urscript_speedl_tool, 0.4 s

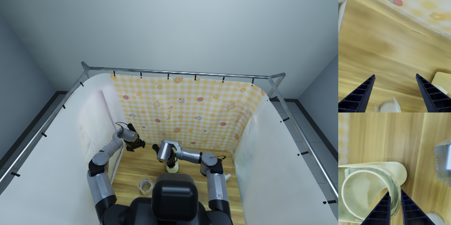R 37 1094 464, 27 95 15, 4 15 -99, 19. L -241 1121 590, 10 98 18, 94 -15 31, 80. Camera 1278, 0 75 66, 100 -1 0

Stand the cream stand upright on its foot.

speedl(in_tool([0.001, -0.001, 0.013, 0.00, 0.00, 0.00]), a=5) # right
rq_move(255) # right
speedl(in_tool([0.000, 0.000, 0.000, 0.00, 0.00, 0.00]), a=5) # left
rq_move(58) # left
